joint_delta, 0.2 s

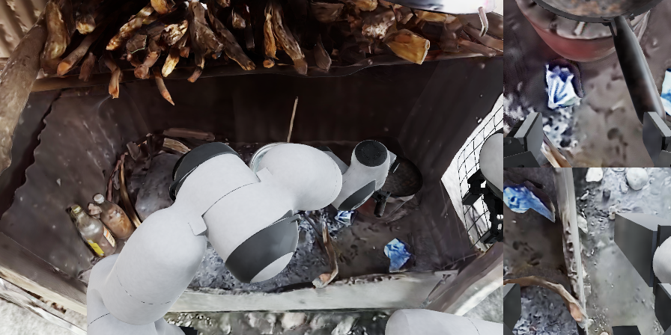R joints -6 -57 -8 -150 -8 91 34, 236 -389 542, -3 -1 -100, -100 -1 3, 85. L joints -65 32 15 -107 -6 163 -57, 470 -268 303, 33 -28 -90, -62 -79 1, 64. Camera -123 55 1099, 64 5 -76, 8 -100 0

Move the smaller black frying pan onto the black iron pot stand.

L436570560581514467385501
